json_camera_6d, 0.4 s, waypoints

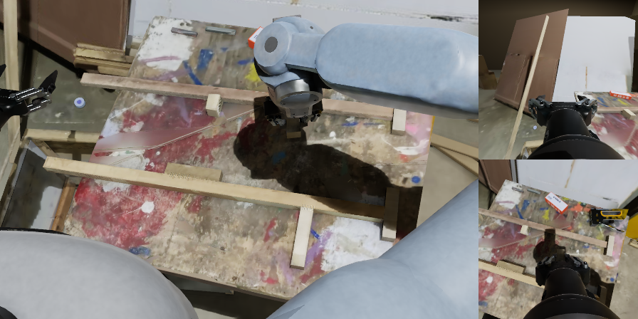R 96 -61 912, 10 23 97, 99 -10 -8, 24. L -383 -169 933, 22 -71 67, 97 14 -18, 103. Camera 850, -12 -46 -88
{"right": {"position": [0.096, -0.061, 0.912], "rotation": [-0.083, -0.967, 0.240, 0.992, -0.104, -0.077], "gripper": 0.024}, "left": {"position": [-0.383, -0.169, 0.933], "rotation": [-0.033, -0.689, -0.724, 0.975, 0.137, -0.175], "gripper": 0.103}}

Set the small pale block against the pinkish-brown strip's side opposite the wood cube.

{"right": {"position": [0.151, -0.143, 0.946], "rotation": [0.147, -0.970, 0.196, 0.976, 0.110, -0.189], "gripper": 0.000}, "left": {"position": [-0.383, -0.169, 0.933], "rotation": [-0.033, -0.689, -0.724, 0.975, 0.138, -0.176], "gripper": 0.103}}
